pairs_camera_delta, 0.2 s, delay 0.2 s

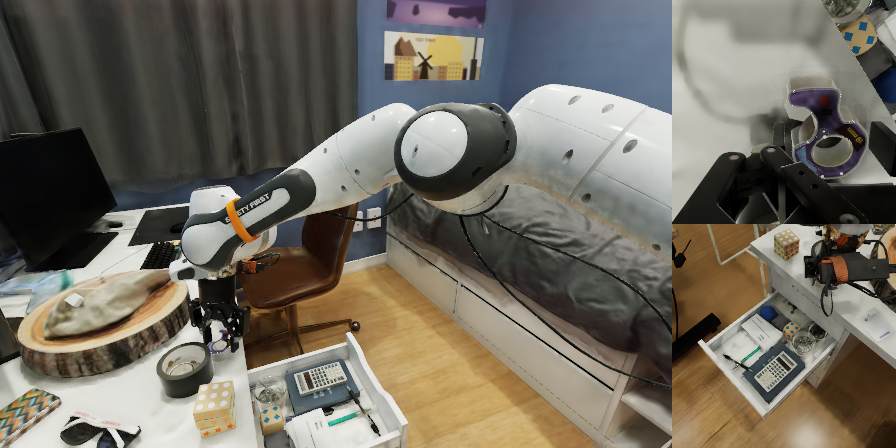R -252 266 718, -2 98 22, 96 8 -28, 65. Camera 526, -3 -93 -37

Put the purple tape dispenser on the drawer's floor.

position x=+1 y=-4 z=-2 rotation rx=-0.4 ry=+0.1 rz=-0.3 grip=-54
